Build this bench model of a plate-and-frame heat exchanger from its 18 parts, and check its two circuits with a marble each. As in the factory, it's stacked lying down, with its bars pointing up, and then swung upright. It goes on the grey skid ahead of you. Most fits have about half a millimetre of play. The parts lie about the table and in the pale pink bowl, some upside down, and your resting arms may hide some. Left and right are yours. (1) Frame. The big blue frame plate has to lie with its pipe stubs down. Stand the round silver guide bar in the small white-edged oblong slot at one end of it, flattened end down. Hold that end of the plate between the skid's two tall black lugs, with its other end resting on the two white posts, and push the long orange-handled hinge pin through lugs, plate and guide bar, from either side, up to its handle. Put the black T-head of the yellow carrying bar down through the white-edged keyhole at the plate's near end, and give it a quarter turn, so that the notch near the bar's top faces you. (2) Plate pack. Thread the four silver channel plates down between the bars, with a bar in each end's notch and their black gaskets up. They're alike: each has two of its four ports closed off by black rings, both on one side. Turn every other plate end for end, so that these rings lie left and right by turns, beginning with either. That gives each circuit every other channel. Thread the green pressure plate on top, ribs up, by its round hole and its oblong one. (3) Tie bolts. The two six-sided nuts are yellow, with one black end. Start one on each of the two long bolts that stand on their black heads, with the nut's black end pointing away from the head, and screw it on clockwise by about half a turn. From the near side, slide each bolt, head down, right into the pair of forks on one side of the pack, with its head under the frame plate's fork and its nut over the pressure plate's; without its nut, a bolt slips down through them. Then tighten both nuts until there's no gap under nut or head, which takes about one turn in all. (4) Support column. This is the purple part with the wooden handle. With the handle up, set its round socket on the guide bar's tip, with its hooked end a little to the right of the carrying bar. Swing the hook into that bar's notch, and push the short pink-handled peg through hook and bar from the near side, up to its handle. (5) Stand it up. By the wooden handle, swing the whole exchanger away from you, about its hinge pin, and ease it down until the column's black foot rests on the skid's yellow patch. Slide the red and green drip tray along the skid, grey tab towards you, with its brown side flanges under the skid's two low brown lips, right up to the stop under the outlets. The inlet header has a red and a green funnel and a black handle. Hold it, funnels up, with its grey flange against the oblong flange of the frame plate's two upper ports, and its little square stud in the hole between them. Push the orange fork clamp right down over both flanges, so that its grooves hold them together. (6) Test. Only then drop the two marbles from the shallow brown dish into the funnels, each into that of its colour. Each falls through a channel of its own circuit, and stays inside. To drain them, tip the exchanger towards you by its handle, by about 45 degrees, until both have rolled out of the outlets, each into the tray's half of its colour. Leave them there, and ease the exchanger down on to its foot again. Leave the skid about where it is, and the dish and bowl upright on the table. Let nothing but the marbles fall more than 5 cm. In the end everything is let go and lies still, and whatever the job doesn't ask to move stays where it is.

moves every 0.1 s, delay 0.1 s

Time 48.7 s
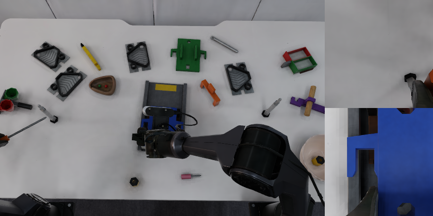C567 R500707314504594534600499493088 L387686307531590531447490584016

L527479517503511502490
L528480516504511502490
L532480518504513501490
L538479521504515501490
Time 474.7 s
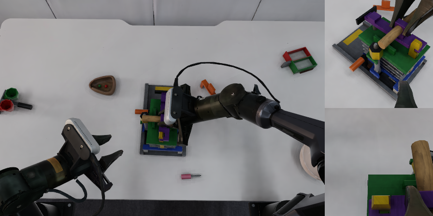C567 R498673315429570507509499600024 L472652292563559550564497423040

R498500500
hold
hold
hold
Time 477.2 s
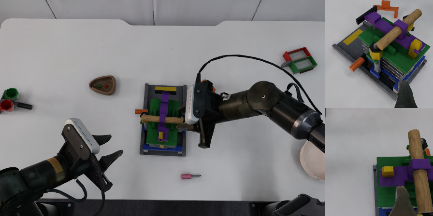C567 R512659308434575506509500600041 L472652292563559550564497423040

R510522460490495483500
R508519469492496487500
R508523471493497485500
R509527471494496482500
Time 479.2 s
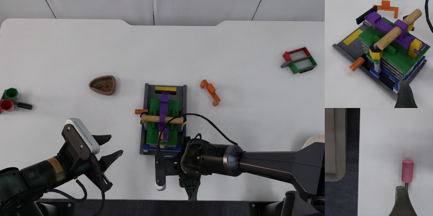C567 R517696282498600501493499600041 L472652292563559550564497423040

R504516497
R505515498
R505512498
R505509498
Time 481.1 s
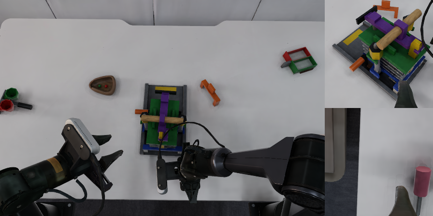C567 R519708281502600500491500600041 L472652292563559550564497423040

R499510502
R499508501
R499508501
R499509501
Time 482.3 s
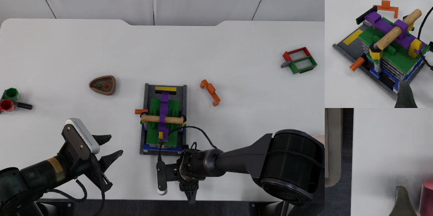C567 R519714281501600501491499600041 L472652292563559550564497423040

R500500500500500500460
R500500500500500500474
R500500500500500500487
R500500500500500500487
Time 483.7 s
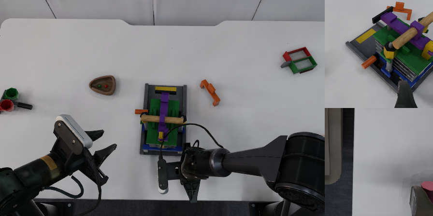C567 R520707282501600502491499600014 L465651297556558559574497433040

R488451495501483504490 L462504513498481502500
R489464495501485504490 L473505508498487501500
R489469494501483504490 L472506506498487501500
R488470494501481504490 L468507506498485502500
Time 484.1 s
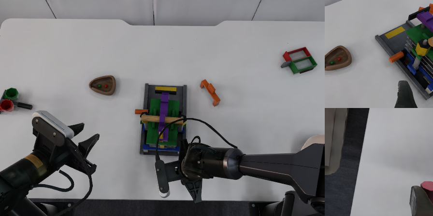C567 R518696281498600503476497597014 L455650300545558568585498447040

R485469493502477504490 L476506503498489501500
R484470493502475504490 L487506500498494501500
R484472493502474504490 L495506499
R485474493502474503490 L498506498
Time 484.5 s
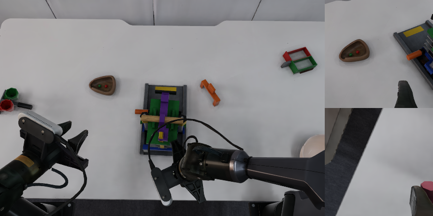C567 R514688279494600504452494588014 L450650302538558572589498454040

R485476493502475503490 L499506498
R485478494502475503490 L499505498
R485479494502475503490 L499504499
R484480494502474502490 L499503499
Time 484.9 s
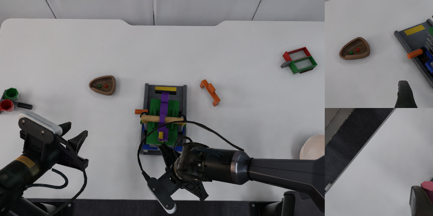C567 R510683278491600504431491571014 L449651301537559572590498456040

R484482495502474502490
R484484495502474501490
R485488496501474500490
R485490497501474499490
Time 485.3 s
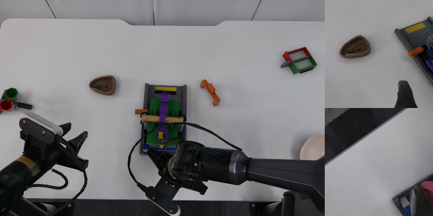C567 R506679278489599504414488549014 L449652301537559571589498455040

R485493500501474499490
R484494502501475498490
R485498508500477498490
R488500512500481498490
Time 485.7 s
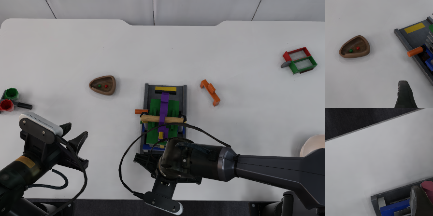C567 R501679279490599503403490524014 L449652301537559571589498455040

R491501513499484498490
R494499508499490498490
R496497507499494499490
R498496506499497500490
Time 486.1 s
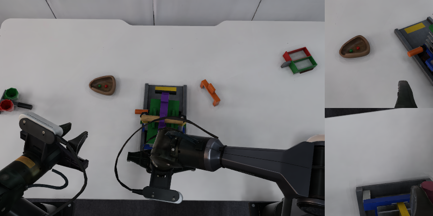C567 R499681283492600502401492512014 L449652301537559571589498455040

R499496507
R499496507
R498496507
R498496507
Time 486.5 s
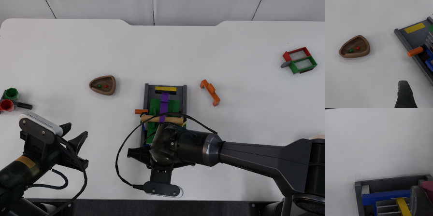C567 R499681286492600502401492511014 L449652301537559571589498455040

R498496505
R499496502
R498495499
R498495498
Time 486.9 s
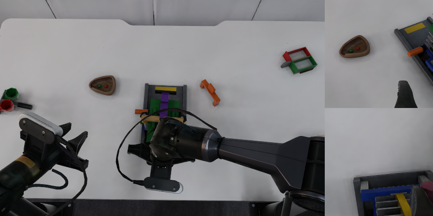C567 R499681288492600502401492511014 L449652301537559571589498455040

R498495498
R498495498
R499496498
R499498499
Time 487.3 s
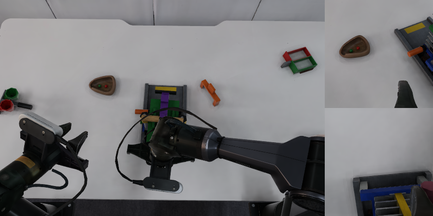C567 R499680288492600501401492510014 L449652301537559571589498455040

hold
hold
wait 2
L507503492496501495500
L515505485492503491500
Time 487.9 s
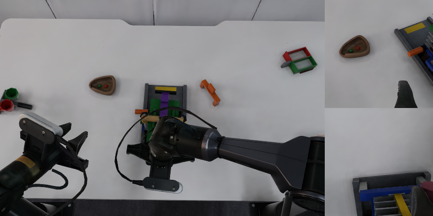C567 R499680288492600501401492510014 L449652301537559571589497455040

L520508478489503487500
L522509476487504485500
L515507483490502489500
L514506484491502491500
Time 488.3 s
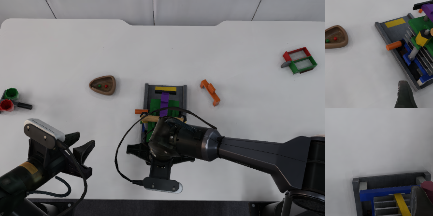C567 R499680288492600501401492510014 L455654295548561563586479454040

L514505485492503491500
L514505485493503491500
L509504489494502494500
L508502491495501494500
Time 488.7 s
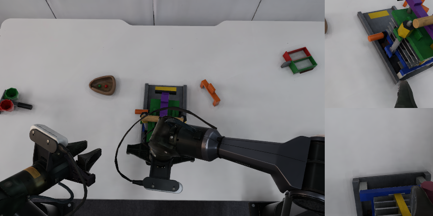C567 R499680288492600501401492510014 L459656290555561557583469454040

L508502492496501495500
L508503491496501495500
L508502492496501495500
L507501494497501495500
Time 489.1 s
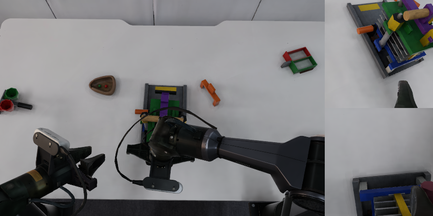C567 R499680288492600501401492510014 L461657287559562552580461455040

L507500495498501495500
L505500496499501496500
L504499498499500497500
L503498500
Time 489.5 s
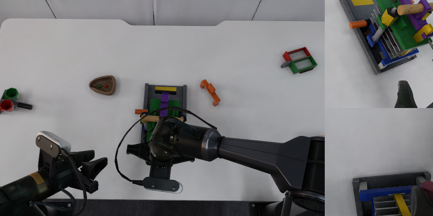C567 R499680288492600501401492510014 L462658286561561550579458455040

L503497500
L502498501
L501498502
L501498502
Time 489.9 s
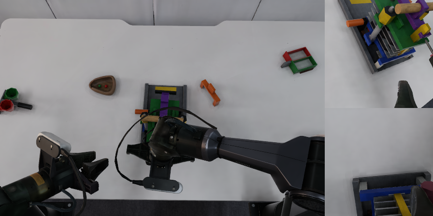C567 R499680288492600501401492510014 L463658286562560550578456456040

hold
hold
hold
hold
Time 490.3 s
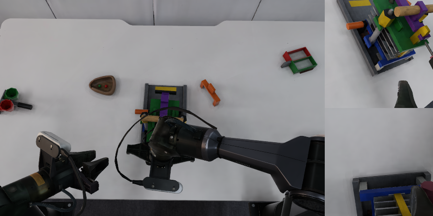C567 R499680288492600501401492510014 L463657286562560551578457455040

hold
hold
hold
R501500502501499498490
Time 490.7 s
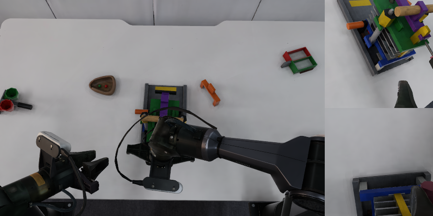C567 R499680288492600501401492510014 L463657286562560551578457455040

R501500505503498497490
R502500506503498497490
R502500507502498497490
R502500506
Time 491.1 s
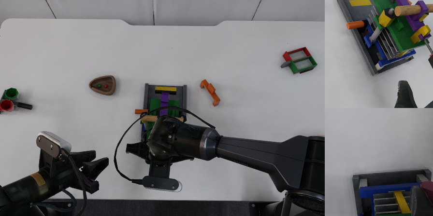C567 R499680289494600502401494509014 L463657286562560551578457455040

R502500506
R502501506
R502501506
R501500505
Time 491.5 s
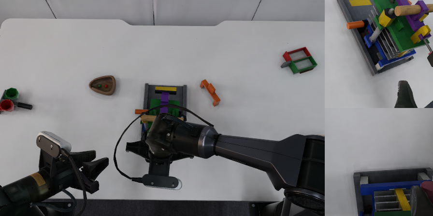C567 R499680290495600502401495509014 L463657286562560551578457455040

R501499503
R500500502
R500500502
R500500502
R500500502
hold
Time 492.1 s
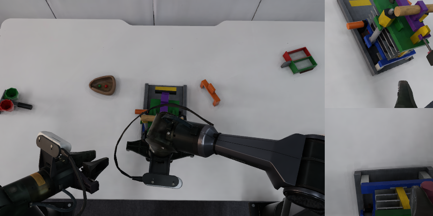C567 R499680290495600502400495508014 L463657286562560551578457455040

hold
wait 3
R500499503
R500499505
R500499507
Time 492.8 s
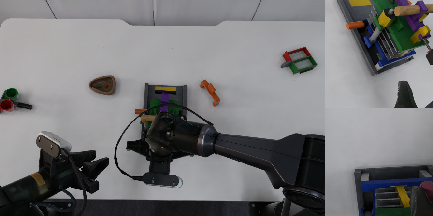C567 R499680291495600502400495508014 L463657286562560551578457455040

R500499508
R500499509
R500499510
R499499507
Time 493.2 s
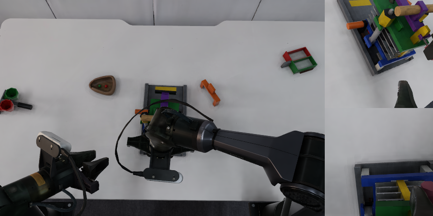C567 R500680294496600502400496508014 L463657286562560551578457455040

R499499507
R500499507
R500499506
R499499506
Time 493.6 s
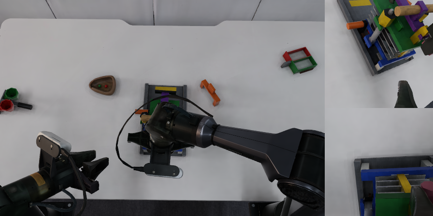C567 R500680297496600502400496507014 L463657286562560551578457455040

R499499506
R499499504
R499499503
R499499502
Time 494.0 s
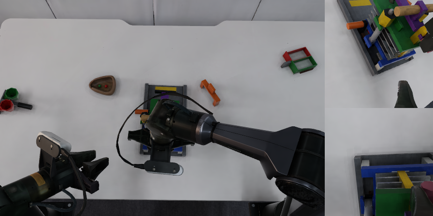C567 R500680297496600502400496507014 L463657286562560551578457455040

R499499502
R499499503
R499499503
R499499502
R499499502
hold
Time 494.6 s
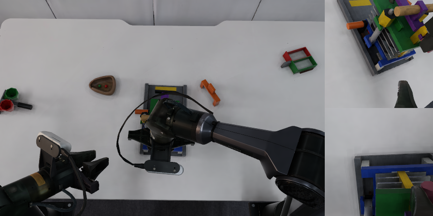C567 R500680298496600501400496507014 L463657286562560551578457455040

hold
R500500502500499500490
R501499501500497500490
R502499502500496500490
R503500502501496500490
R504500501501496500490
R504500501501495501490
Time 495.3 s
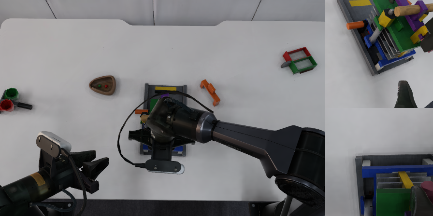C567 R500680298497600500400497505014 L463657286562560551578457455040

R504500501501495501490
R503500501501496501490
R502500501
hold
